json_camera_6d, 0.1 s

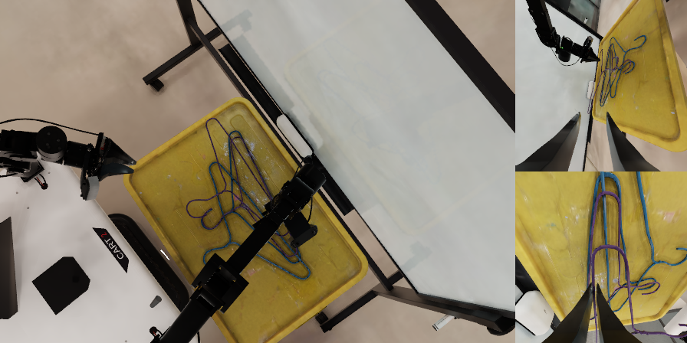R 52 100 1295, -13 21 97, -82 52 -22, 6. L -304 -13 1201, 92 22 31, -38 55 74, 35. Camera 1304, 0 -21 -98
{"right": {"position": [0.052, 0.100, 1.295], "rotation": [0.553, 0.827, -0.104, -0.824, 0.523, -0.219], "gripper": 0.006}, "left": {"position": [-0.304, -0.013, 1.201], "rotation": [0.011, 0.807, -0.590, -0.381, 0.549, 0.744], "gripper": 0.035}}

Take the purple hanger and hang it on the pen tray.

{"right": {"position": [-0.013, 0.076, 1.288], "rotation": [0.406, 0.914, -0.026, -0.870, 0.378, -0.317], "gripper": 0.000}, "left": {"position": [-0.304, -0.014, 1.201], "rotation": [0.010, 0.808, -0.589, -0.381, 0.547, 0.745], "gripper": 0.036}}
